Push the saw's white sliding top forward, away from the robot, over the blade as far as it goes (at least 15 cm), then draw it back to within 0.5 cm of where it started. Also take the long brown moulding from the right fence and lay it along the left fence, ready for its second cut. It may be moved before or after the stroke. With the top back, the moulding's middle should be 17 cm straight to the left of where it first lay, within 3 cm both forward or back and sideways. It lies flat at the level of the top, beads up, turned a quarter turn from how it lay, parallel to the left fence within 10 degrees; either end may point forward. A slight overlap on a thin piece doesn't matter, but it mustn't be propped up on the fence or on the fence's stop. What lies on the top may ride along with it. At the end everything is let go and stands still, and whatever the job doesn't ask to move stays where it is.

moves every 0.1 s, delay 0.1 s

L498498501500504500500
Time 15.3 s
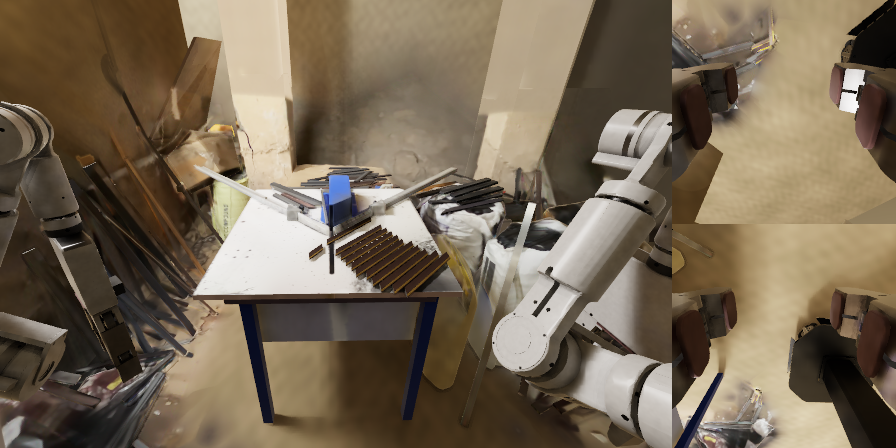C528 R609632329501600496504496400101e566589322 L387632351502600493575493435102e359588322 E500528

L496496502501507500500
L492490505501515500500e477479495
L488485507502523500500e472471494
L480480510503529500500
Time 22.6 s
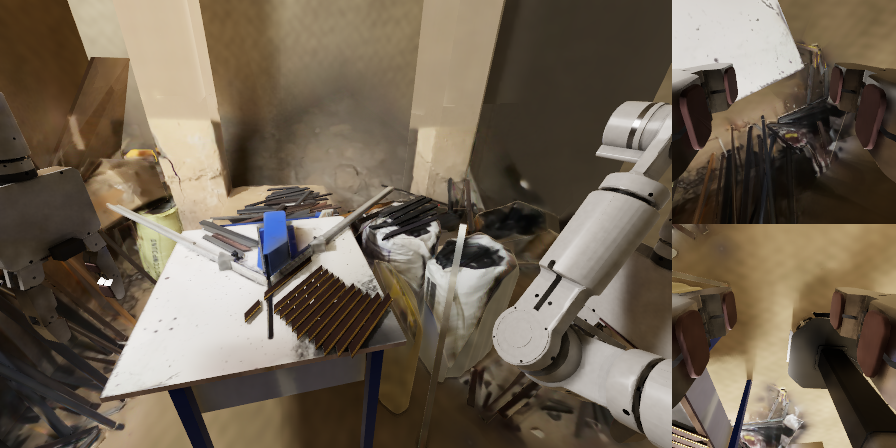C528 R615626325501600496502496400101e571583319 L377607358500600499473499404102e351560317 E500528

B519494482
B519493482
B519493482
B519493482
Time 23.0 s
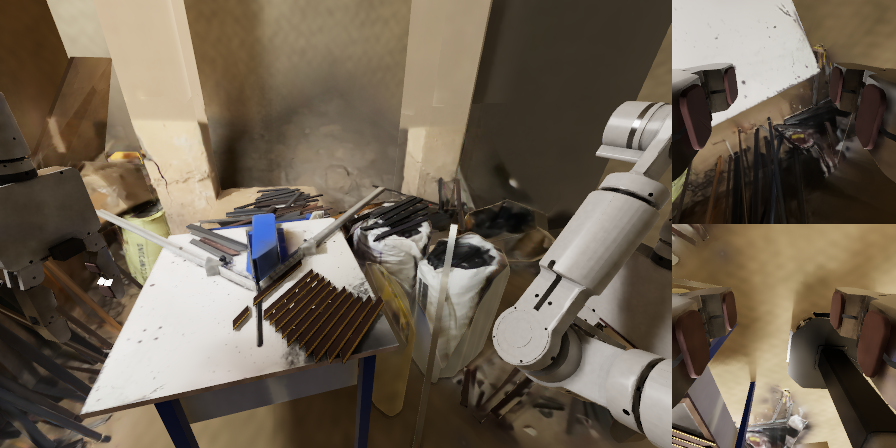C528 R614627329501600496503496400101e570584322 L377608361500600499474499404102e350561320 E500528

B519494482
B519494482
B519494482
B519494482
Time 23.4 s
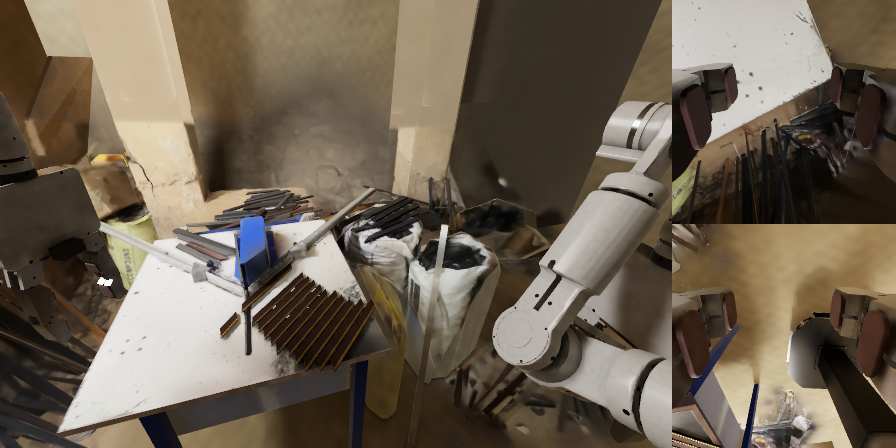C528 R617630327501600496502496400101e573586320 L380610360500600499473499404102e353564319 E500528

B519494482
B519494482
B519494482
B519494482
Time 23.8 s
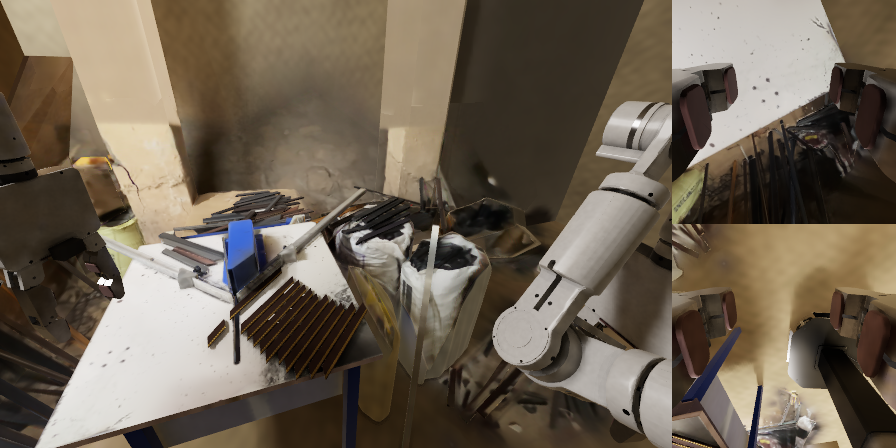C528 R616624326501600496502496400101e572581320 L379605359500600499473499404102e352558318 E500528

B519494482
B519494482
B519494482
B519494482
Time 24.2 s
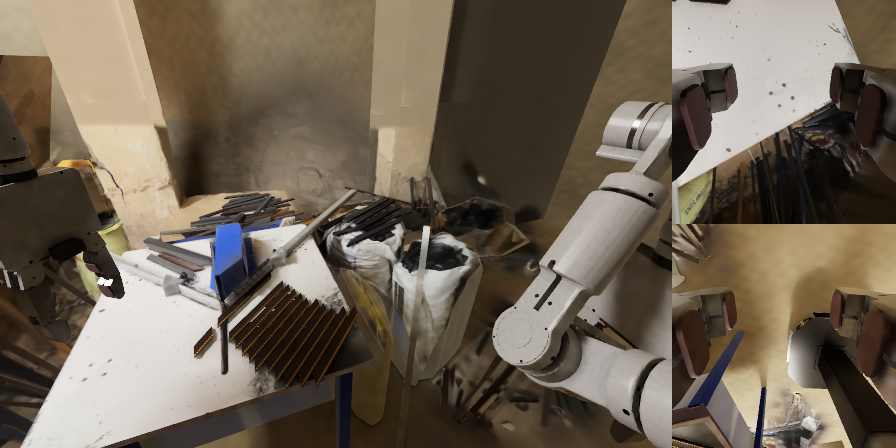C528 R611629330501600496504496400101e567586324 L373610361500600499474499403102e347563319 E500528

B519494482
B519494482
B519494482
B519494482
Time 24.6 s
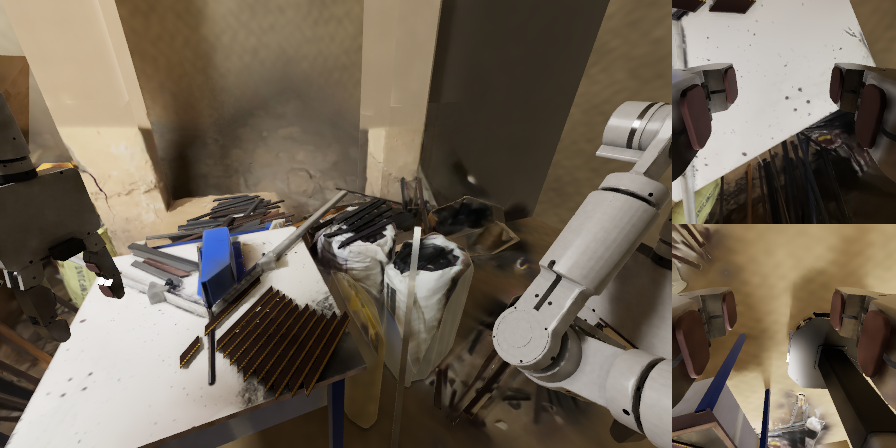C528 R616627326501600496503496400101e573584319 L379608358500600499474499403102e353561317 E500528

B519494482
B519494482
B519494482
B519494482
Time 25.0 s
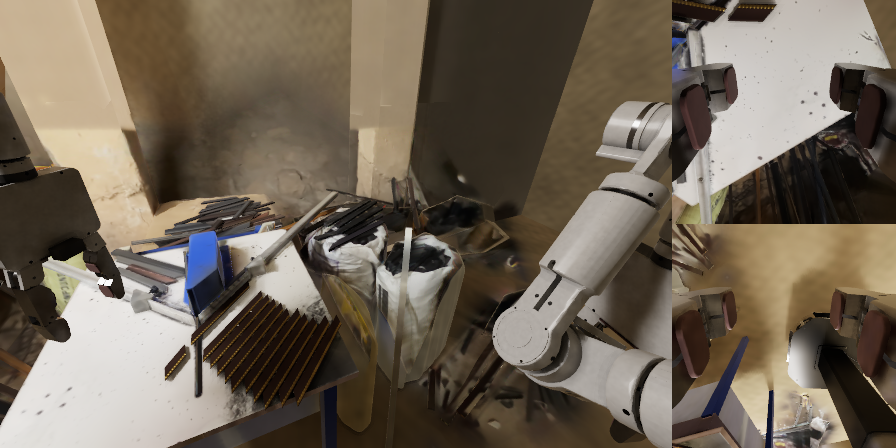C529 R616629326501600496502496400101e572586320 L378610360500600499473500404102e352563319 E500528

B519494482
B519494482
B519494482
B519494482
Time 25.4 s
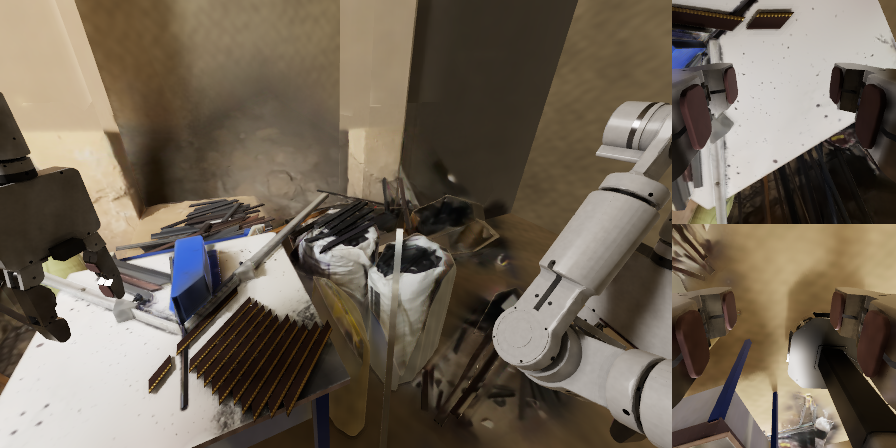C528 R611625327501600496502496400101e568582321 L374606361500600499473499404102e347559320 E500528

B519494482
B519494482
B519494482
B519494482
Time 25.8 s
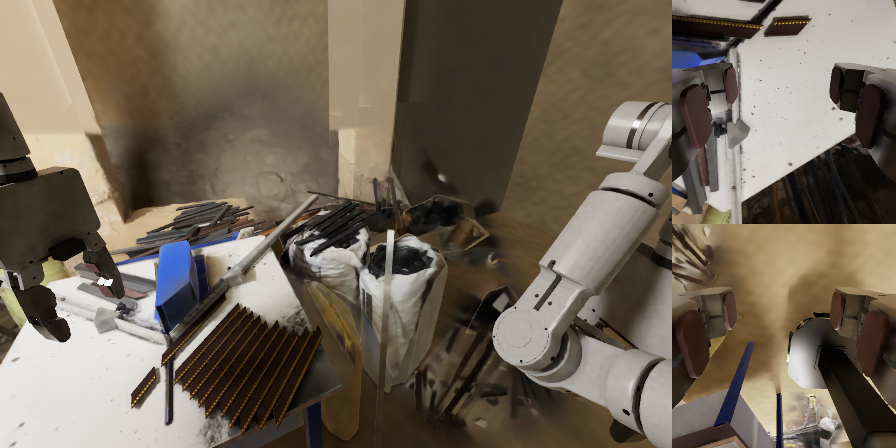C527 R612624330501600496502496400101e568581324 L374605364500600499473499404102e348558323 E500528

B519495482
B519495482
B519495482
B515496487
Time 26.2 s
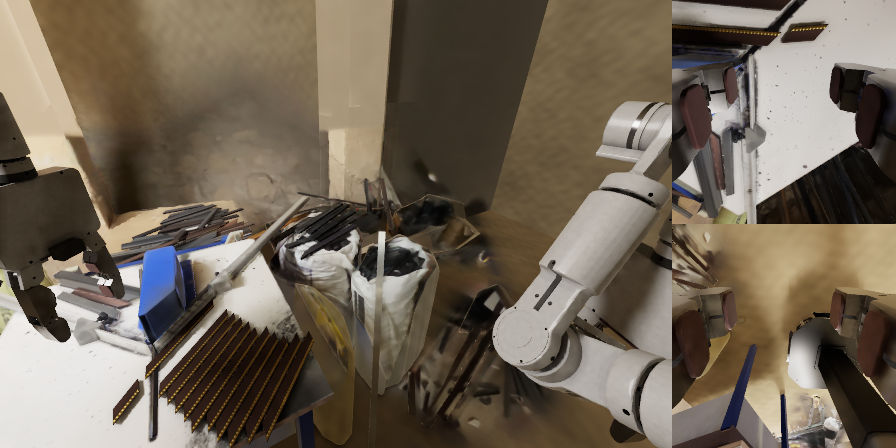C528 R618625326501600496502496400101e574582320 L381606359500600499473499404102e354559318 E500528

B510497491
B505498495
hold
hold
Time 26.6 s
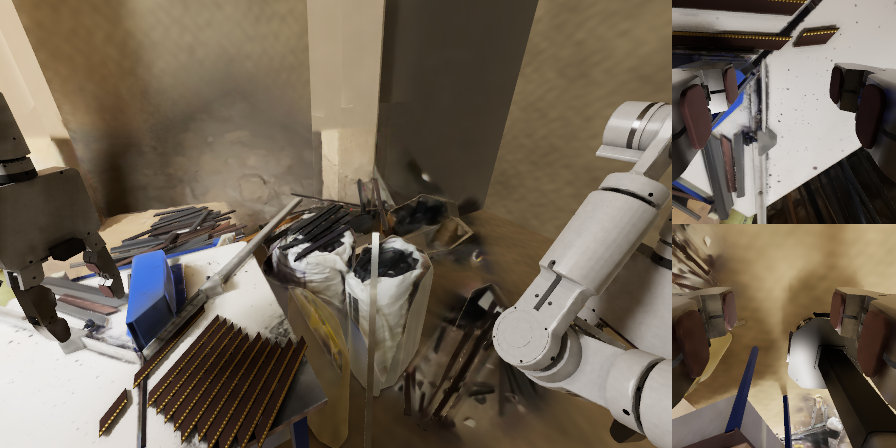C528 R613627328501600496504496400101e569584321 L375608358500600499475499403102e349561316 E502530

hold
hold
E695566
E695566
E650524
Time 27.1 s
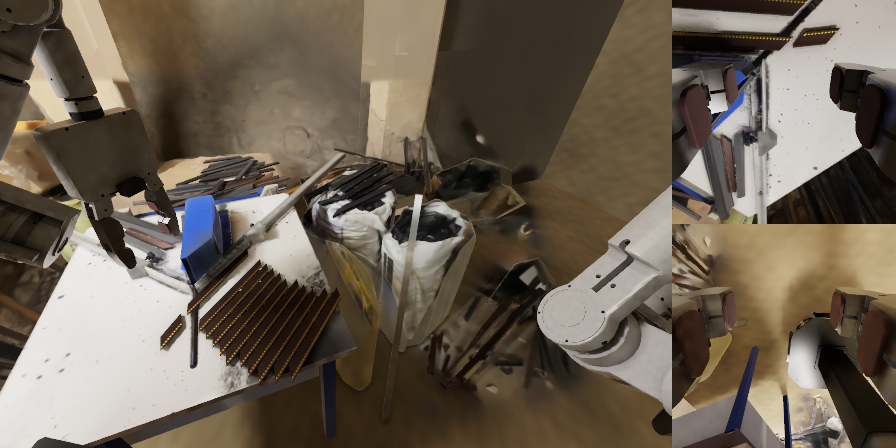C536 R625627307500600496488496401101e581583308 L395607375500600499459499409102e363561338 E516538

E581502
E521501
hold
hold
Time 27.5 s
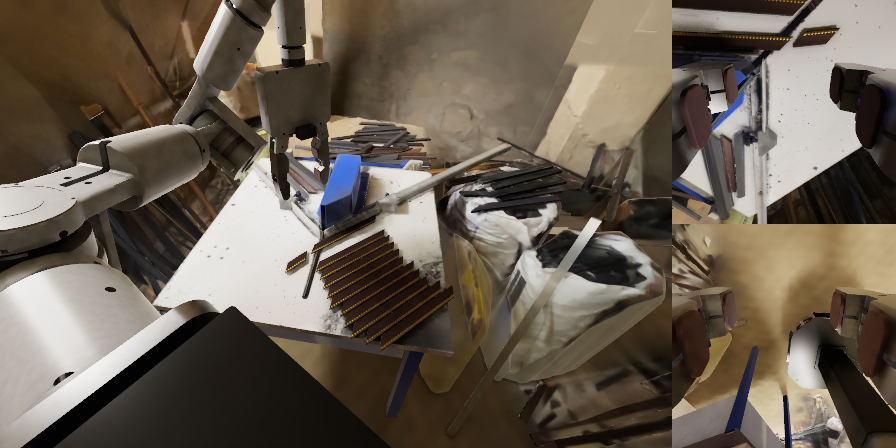C542 R648626234498600497440496420101e610583257 L483607408500600499419499441102e437560392 E539541

L501502500500496500460
L502505499500493500460
L505511497500486501487
L507517496500479501490
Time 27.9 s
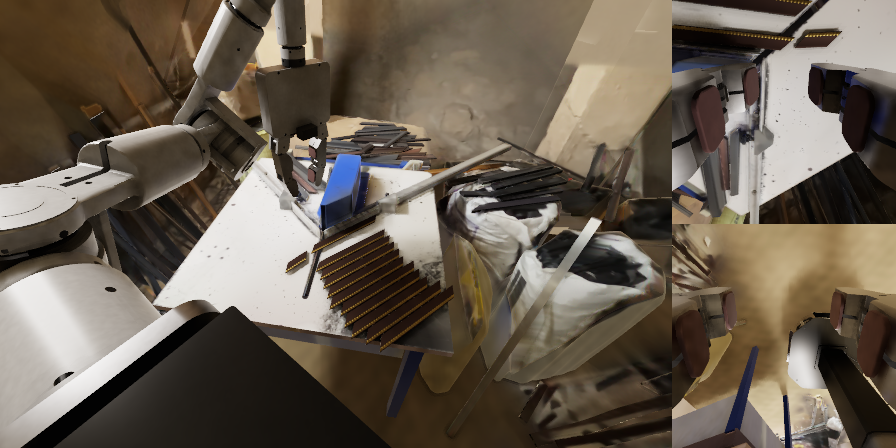C542 R648626234498600497440496420101e610583257 L484608407500600500428500431046e437562392 E539541

L509523495500472500500
L511527494500466500500
L512530493499465500500
L512530493499464500500
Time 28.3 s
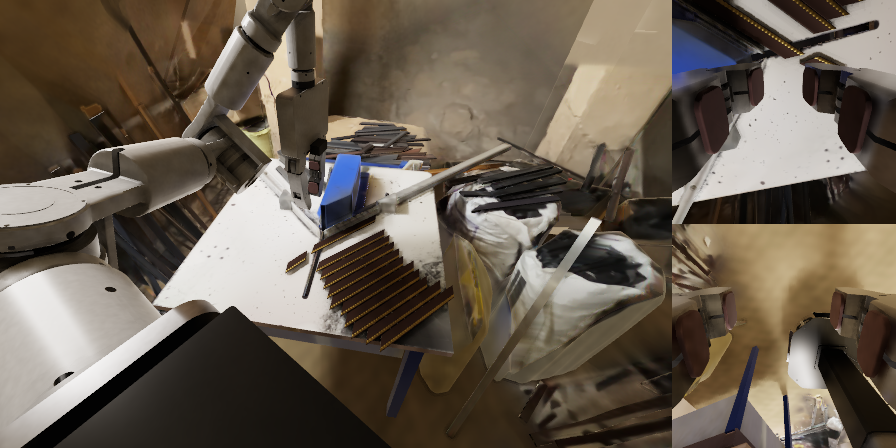C541 R643624235498600497440496420101e605581257 L483618406500600500470500405049e434569392 E539541

L510531493500464500500
L510532494500465500500
L507533498499467500500
L504533501499468500500
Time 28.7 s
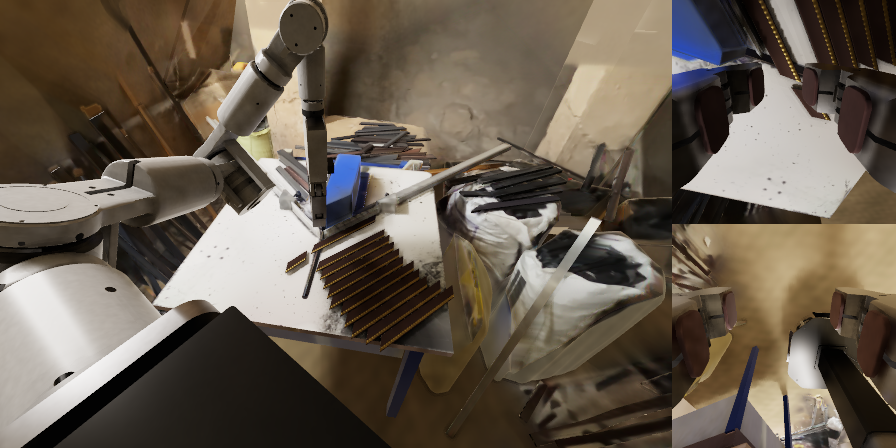C541 R643624235498600497440496420101e605581257 L487631404500600500524500403050e435580390 E539541

L502530503500473500500
L501526503500478500500
L500517501500486501500
L500510500500492501500
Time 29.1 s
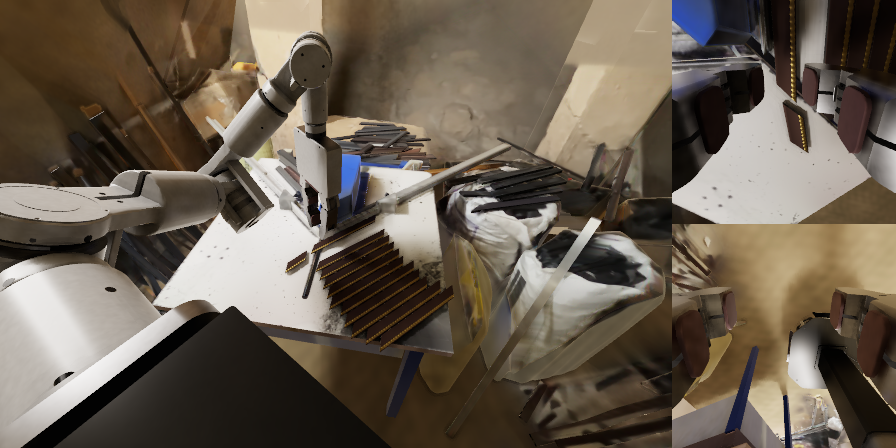C541 R643624235498600497440496420101e605581257 L488642405500600500555500417050e434589388 E539541

L501504500500496500500
hold
hold
hold
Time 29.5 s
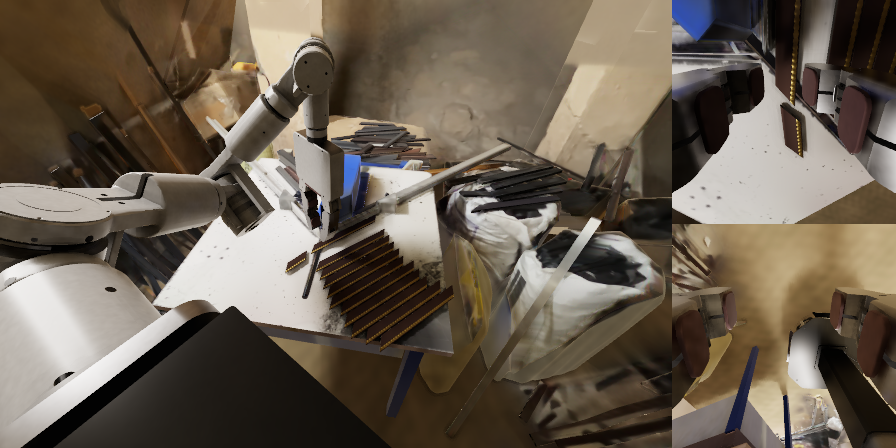C541 R643624235498600497440496420101e605581257 L488643406499600500558500419050e434591387 E539541

L500505500
L500509499499500499500
L499515498
L498520498499500499500
L498519498
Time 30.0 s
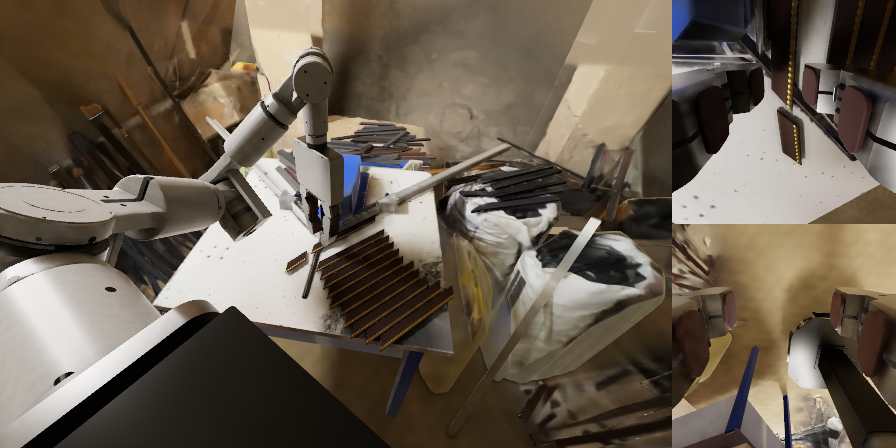C541 R643624235498600497440496420101e605581257 L488647405500600499559499419050e433593386 E539541

L500500500500500500500 B500500500
L500500500
hold
hold
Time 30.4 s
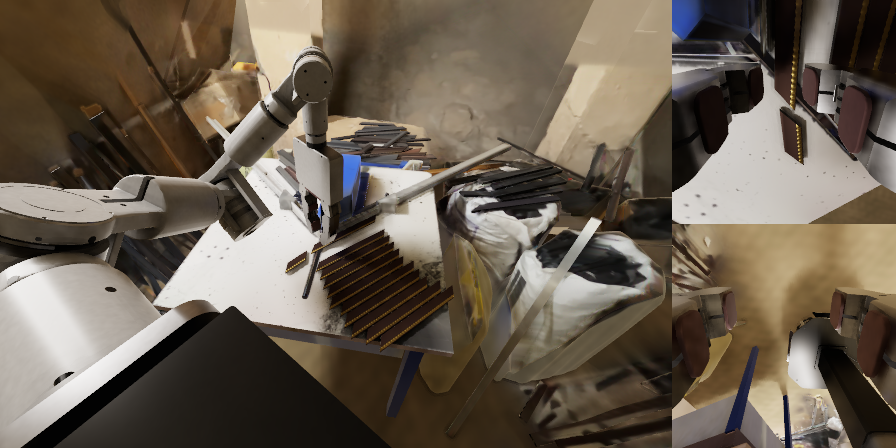C541 R643624235498600497440496420101e605581257 L488646406500600500559499419049e433593386 E539541

hold
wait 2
L497500497
L495500494499501499500
L497505496
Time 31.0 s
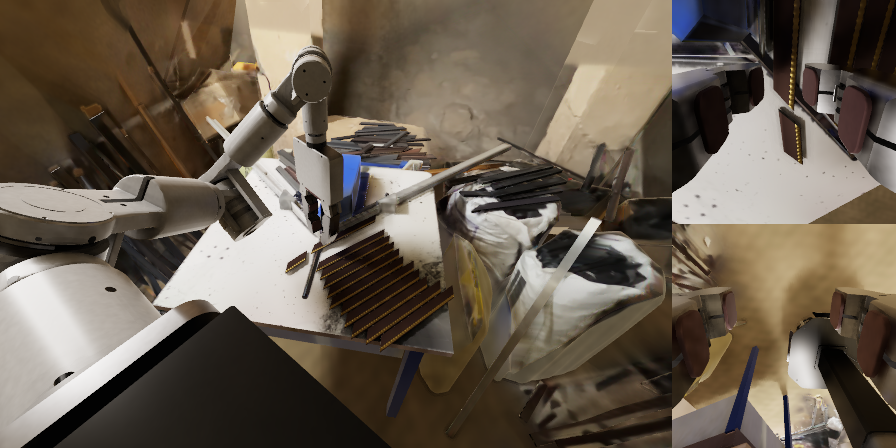C541 R643624235498600497440496420101e605581257 L488646404502600499558498419050e432594386 E539541

L497511498
L498517499
L499521500
L499517499
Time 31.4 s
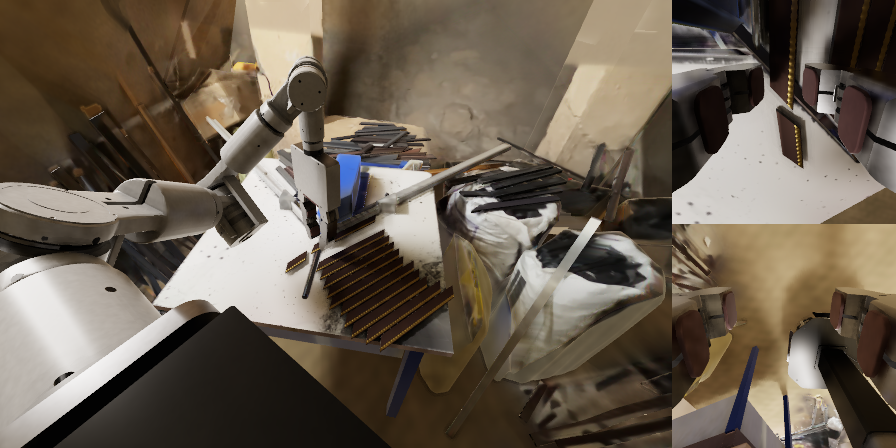C541 R643624235498600497440496420101e605581257 L487652404502600499558498418050e430597385 E539541

L499512499
L500507500
L499504500
L499502500
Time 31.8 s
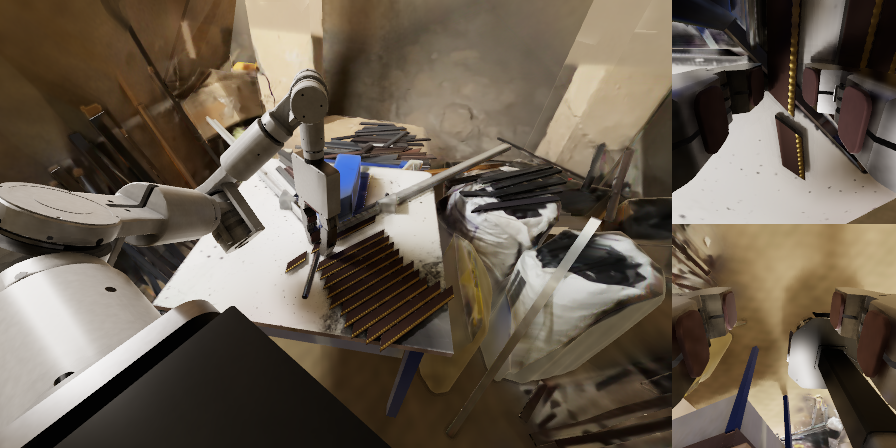C541 R643624235498600497440496420101e605581257 L487656404502600498558498419049e429600384 E539541

L500502500
L500502500500500500493
L500502500500500500493
L500501500500500500494
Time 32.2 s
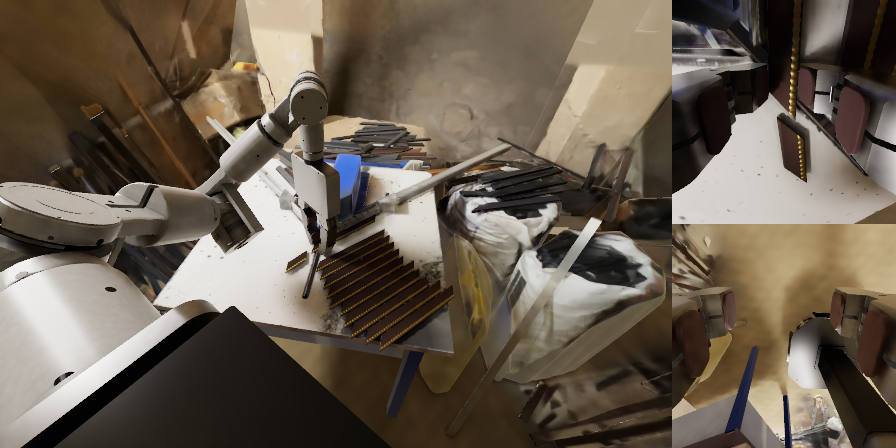C541 R643624235498600497440496420101e605581257 L487656404502600499558498419041e428600384 E539541

L500501499500500500492
L500502499500500500496
L500501500500500500495
L500501500500500500496e504504498
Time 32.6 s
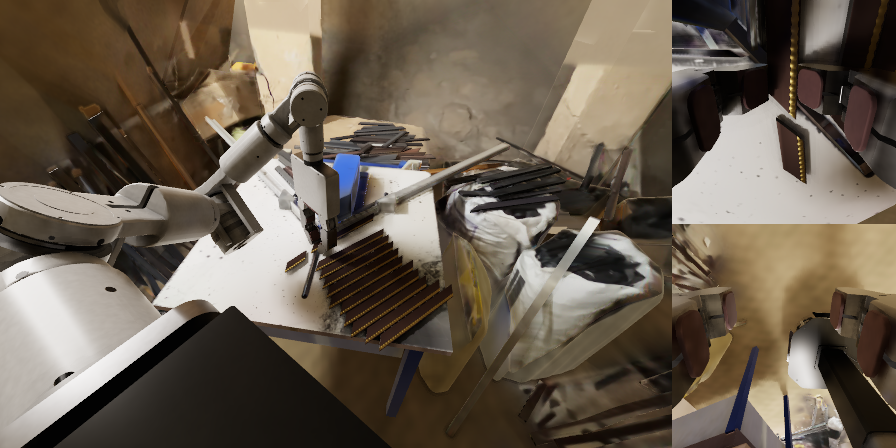C541 R643624235498600497440496420101e605581257 L487657404501600499558499419027e428600384 E539541

L500501500500500500494e504504497
hold
hold
L499498501
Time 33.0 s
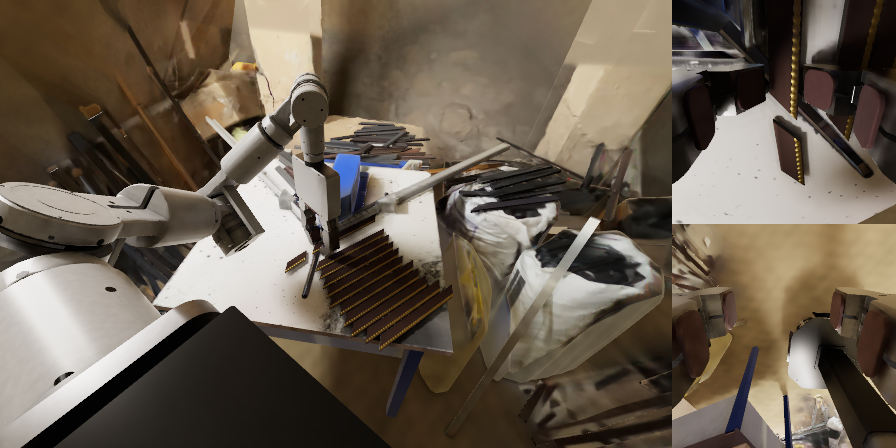C541 R643624235498600497440496420101e605581257 L487657404502600499558498418022e429601383 E539541

L501495500
L499490499499500502500
L498487499497500504500
L499488499497500504500
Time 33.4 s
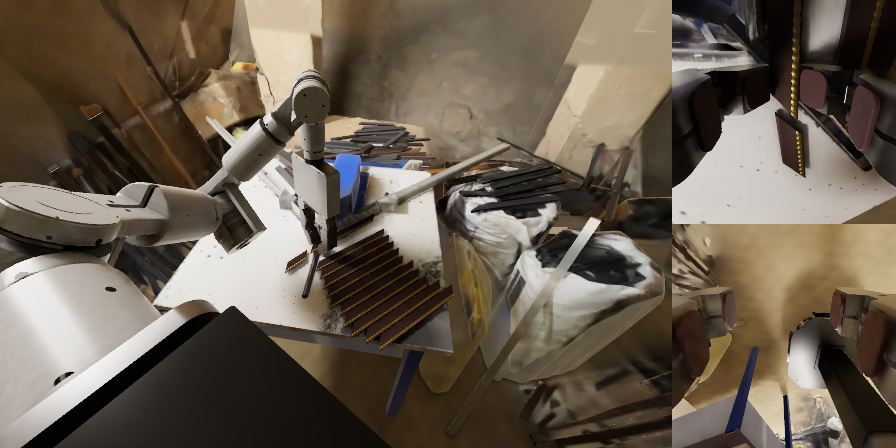C541 R643624235498600497440496420101e605581257 L486654403498600496558498419021e431599384 E539541

L500490500498500503500
L500495500
hold
hold
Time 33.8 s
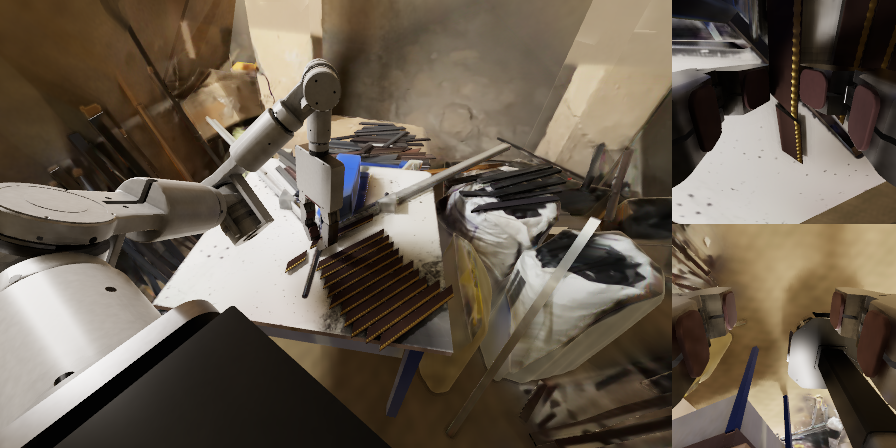C541 R643624235498600497440496420101e605581257 L486652403496600495559498419021e434595385 E539541

hold
L497500499500502500500
L495500499500504501500
L487500497501508501500
L481499496501511500500
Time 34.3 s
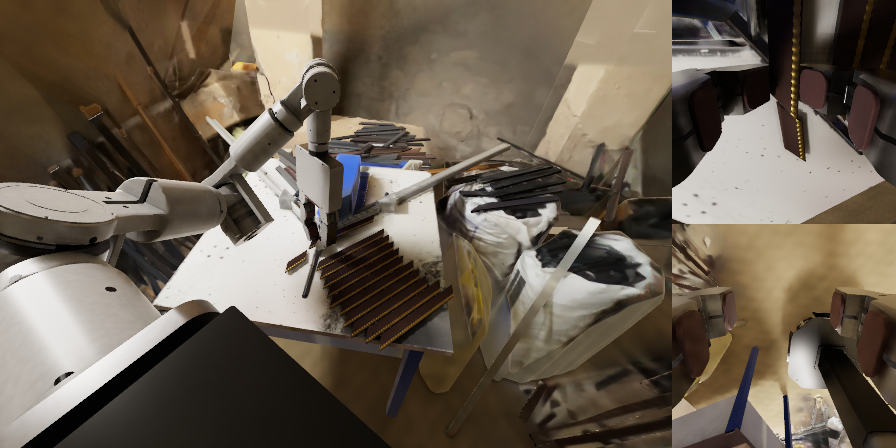C541 R643624235498600497440496420101e605581257 L484651403495600496552499415021e432595385 E539541

L475500497501515500500
L468501498501519501500
L466500503501520500500
L465500507500520500500
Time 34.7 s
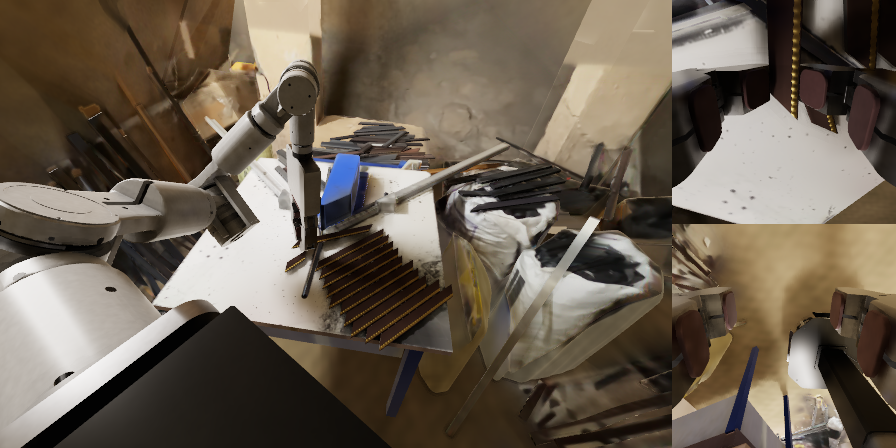C541 R643624235498600497440496420101e605581257 L471651402494600498527500404021e422596386 E539541

L469500514500520501500
L471500519500520500500
L473500521500520500500
L474500522501520500500
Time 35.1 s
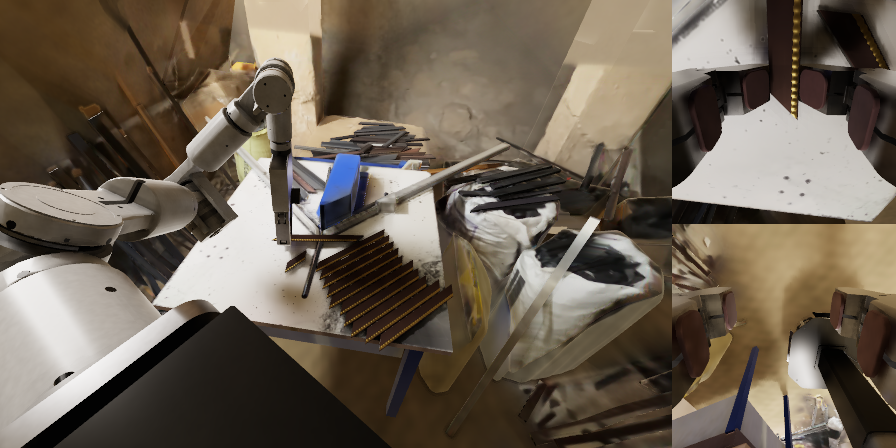C541 R643624235498600497440496420101e605581257 L459651409493600500494500400021e409593386 E539541

L478500525501521500500
L481500527500521501500
L484500528500520501500
L487499529500521500500
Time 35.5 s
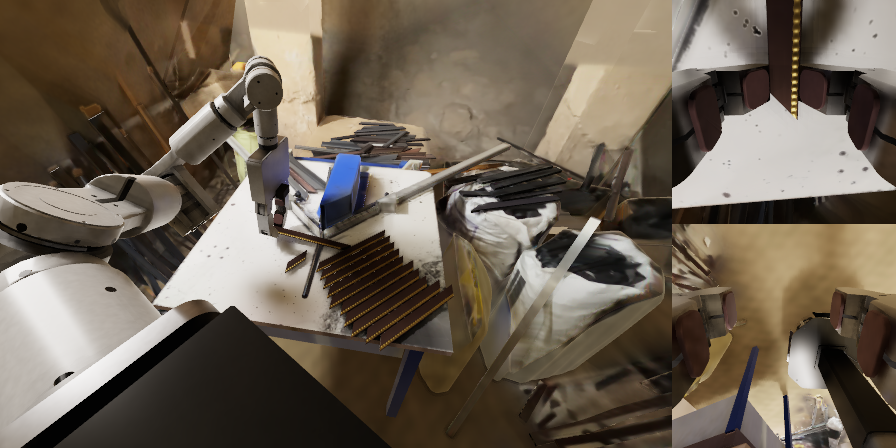C541 R643624235498600497440496420101e605581257 L451652419493600501461499408021e401589387 E539541

L490499528500520500500
L493499526500518500500
L495501519500513500500
L496503514499509499500
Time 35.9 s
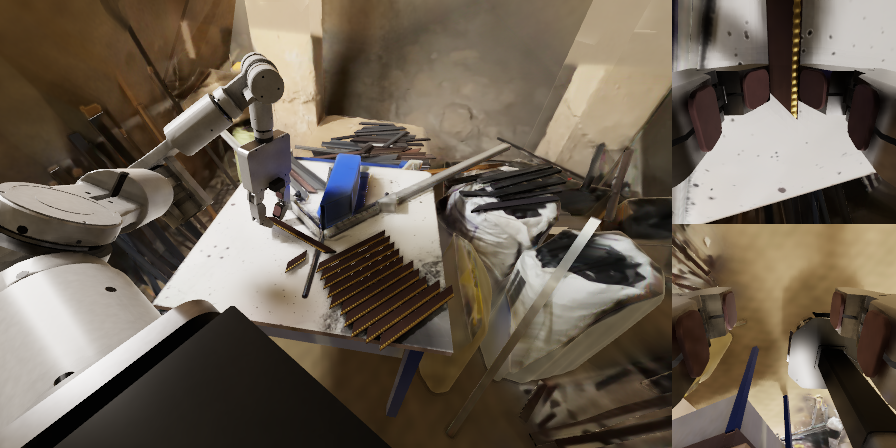C541 R643624235498600497440496420101e605581257 L448652430495600503438499422021e397584387 E539541

L498506508498505498500
L498508503498502497500
L498508501498501497500
L499507500497500498500
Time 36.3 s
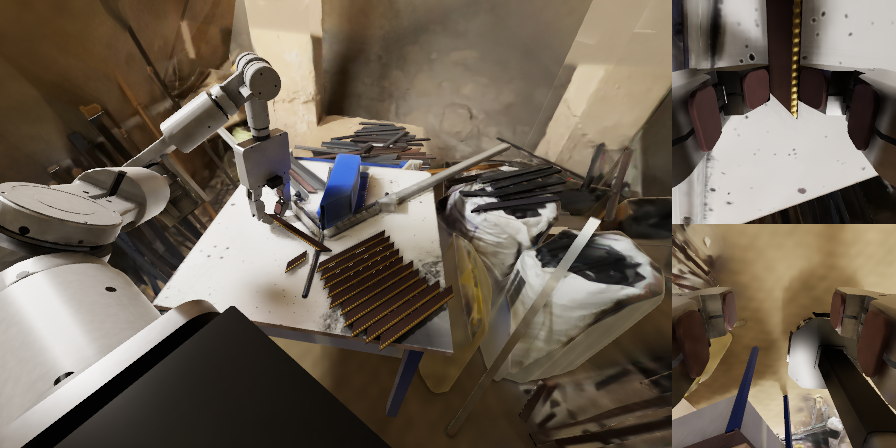C541 R643624235498600497440496420101e605581257 L448654433499600501434500425021e395583387 E539541

L499504500498500499509
L500501500500500499509
hold
hold
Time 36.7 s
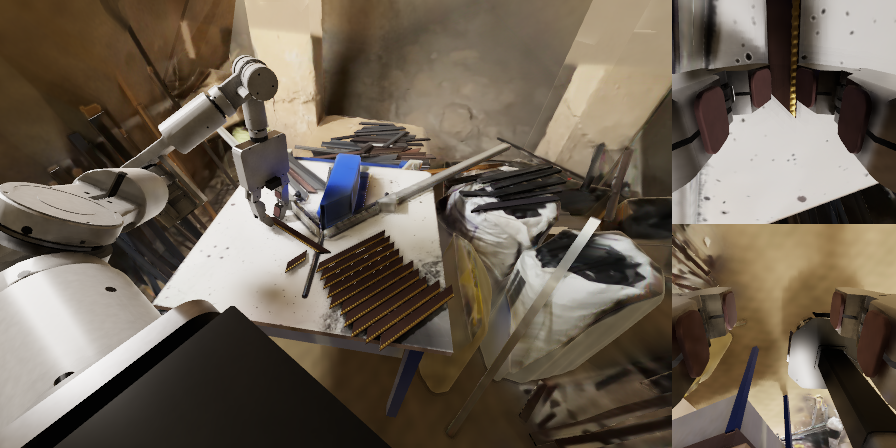C541 R643624235498600497440496420101e605581257 L448655433501600499434500425030e394584387 E539541

hold
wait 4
L500499500500500500510
L500499500500500500510
L500497501500500500509
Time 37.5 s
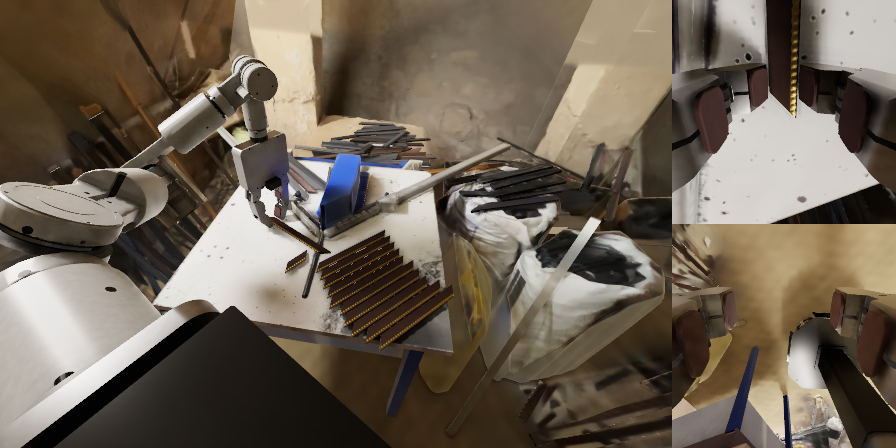C541 R643624235498600497440496420101e605581257 L448656433501600499434500425039e394584387 E539541

L500496500500500500508
L500491500
L500487500
L501491500
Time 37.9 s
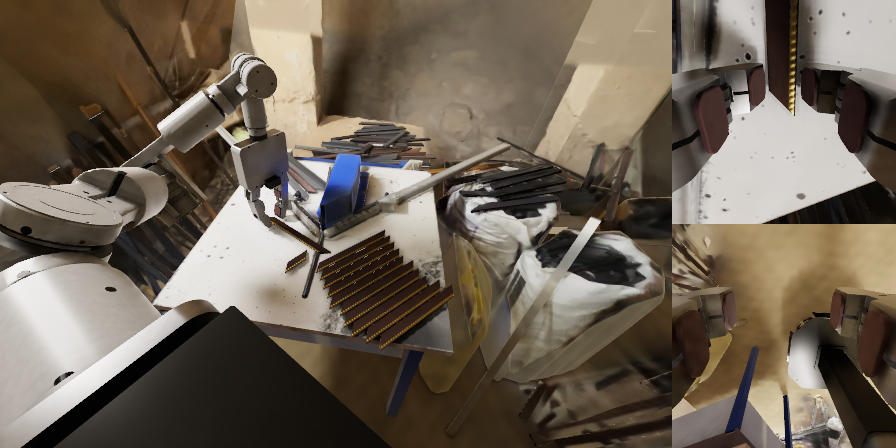C541 R643624235498600497440496420101e605581257 L447653433501600499434500425044e395583387 E539541

L500497500
hold
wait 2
L501503501499499501506
L502507502499498502506
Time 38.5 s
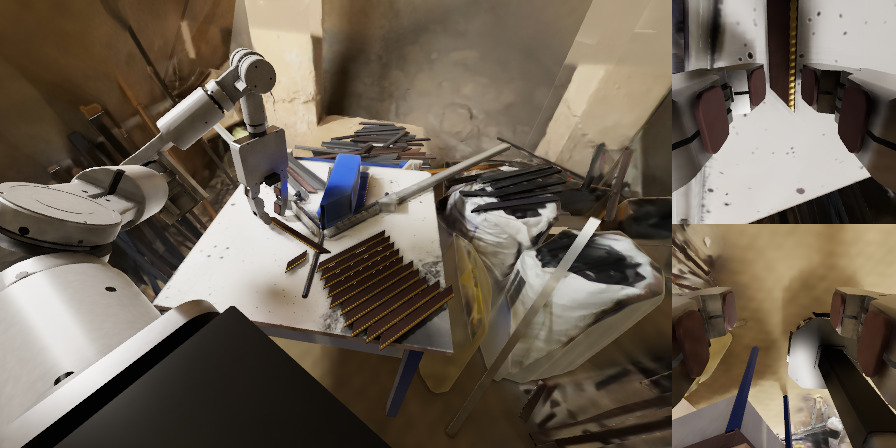C541 R643624235498600497440496420101e605581257 L447653432500600498434499425049e395582387 E539541

L502509501
L501510501
L500507500
L500503499
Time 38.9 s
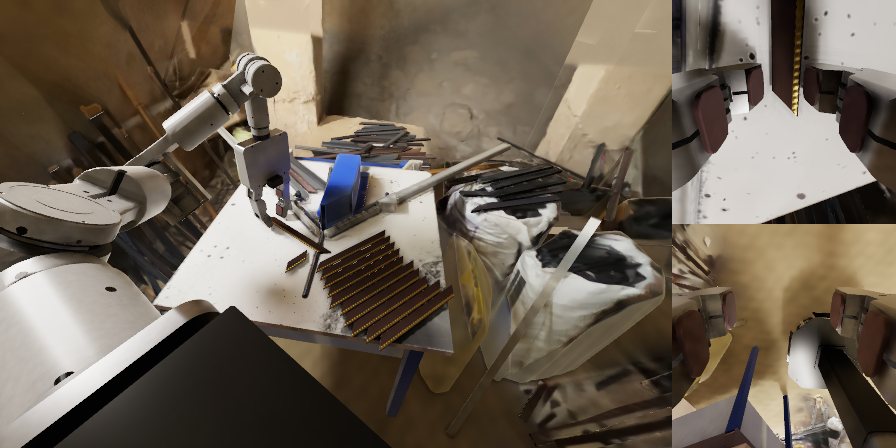C541 R643624235498600497440496420101e605581257 L448655433499600498435498424049e397583387 E539541

L500502500
L500502500
L500502500499499500494
L499501500499499500494
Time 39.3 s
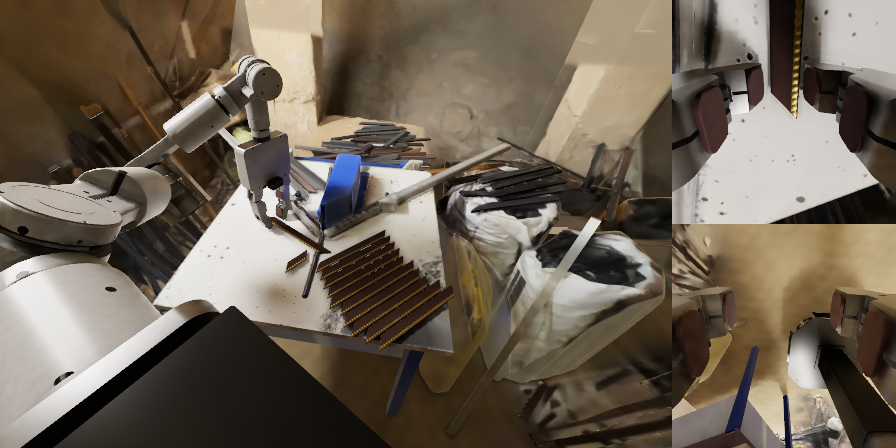C541 R643624235498600497440496420101e605581257 L448656433499600498436498424041e396584387 E539541

L500501500500500500493
L500501500500500500491
hold
L500501500500500500493
